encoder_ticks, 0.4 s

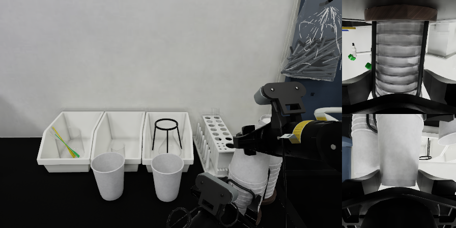R joints 9 98 -74 -2 13 3, 501 -217 233, 86 13 -50, -15 99 -1, 66. L joints -46 149 -105 1 -37 -1, 484 -195 95, 69 -72 -1, 72 69 0, 79. Camera 96 -13 488, 90 -4 -44, -4 -100 2
2154,3161,1202,2021,2192,2084,66,1528,3744,851,2059,1621,2036,79

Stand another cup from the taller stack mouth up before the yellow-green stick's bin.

2153,3148,1141,2039,2267,2065,64,1528,3745,851,2059,1620,2033,76
